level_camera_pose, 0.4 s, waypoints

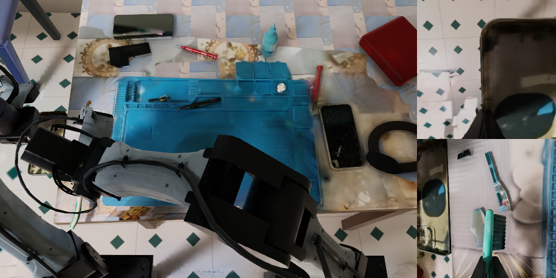R -252 681 221, -39 84 38, 91 42 -1, 6. L -391 722 284, 7 100 -2, 100 -7 2, 2. Camera 717, 0 93 37, 100 0 0
R437670305461584538591542499006 L402681321507600498600493502002

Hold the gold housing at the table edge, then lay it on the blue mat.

R437670305462585537591542499000 L404680322506600499600494502000
